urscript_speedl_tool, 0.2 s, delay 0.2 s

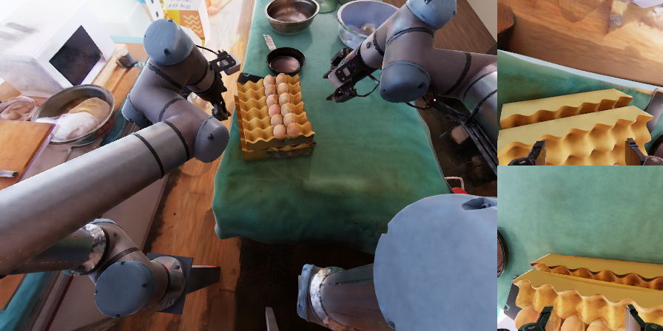R 235 488 520, -29 90 34, 7 37 -92, 70. L -97 490 472, 20 90 39, -13 -37 92, 77. Camera 740, -4 89 45, 100 5 0

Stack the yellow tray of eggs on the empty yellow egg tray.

speedl(in_tool([0.002, 0.002, 0.002, 0.00, 0.00, 0.00]), a=5) # right
rq_move(0) # right
speedl(in_tool([0.001, 0.000, 0.002, 0.00, -0.02, -0.01]), a=5) # left
rq_move(1) # left
